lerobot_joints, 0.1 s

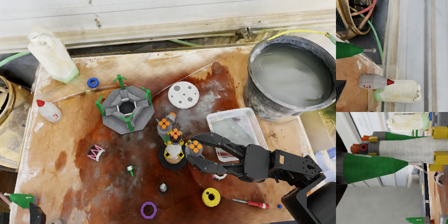R joints 34 -43 -11 -136 141 -7 -43, 307 -80 228, 33 94 1, -94 33 0, 42. L joints 74 64 -10 -114 13 -59 70, 207 400 101, 95 28 -14, 28 -96 1, 67. Camera 155 -5 761, 44 -3 -90, -7 -100 0
{"right_j1.pos": 33.6, "right_j2.pos": -43.1, "right_j3.pos": -11.1, "right_j4.pos": -136.3, "right_j5.pos": 140.9, "right_j6.pos": -6.9, "right_j7.pos": -42.7, "right_grip.pos": 39, "left_j1.pos": 73.6, "left_j2.pos": 64.1, "left_j3.pos": -10.4, "left_j4.pos": -114.2, "left_j5.pos": 12.5, "left_j6.pos": -58.5, "left_j7.pos": 70.0, "left_grip.pos": 63}

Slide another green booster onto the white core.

{"right_j1.pos": 33.6, "right_j2.pos": -43.1, "right_j3.pos": -11.1, "right_j4.pos": -136.3, "right_j5.pos": 140.9, "right_j6.pos": -6.9, "right_j7.pos": -42.7, "right_grip.pos": 0, "left_j1.pos": 72.6, "left_j2.pos": 63.8, "left_j3.pos": -11.7, "left_j4.pos": -112.6, "left_j5.pos": 13.4, "left_j6.pos": -59.2, "left_j7.pos": 69.1, "left_grip.pos": 63}
